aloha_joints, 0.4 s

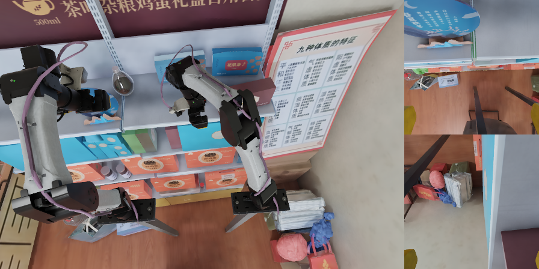R joints 35 124 115 -91 12 -53, 329 -59 382, -2 -27 -96, 100 -1 -2, 94. L joints 13 77 97 -84 6 10, 274 299 556, 44 0 -90, 4 -100 2, 94. Camera -141 -37 1093, 47 -2 -88, -7 -100 -2
[0.229, 1.352, 1.693, -1.460, 0.099, 0.169, 1.00, 0.616, 2.166, 2.012, -1.588, 0.207, -0.924, 1.00]

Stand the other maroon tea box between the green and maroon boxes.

[0.229, 1.352, 1.693, -1.460, 0.099, 0.169, 1.00, 0.547, 2.240, 2.128, -1.602, 0.310, -1.142, 1.00]
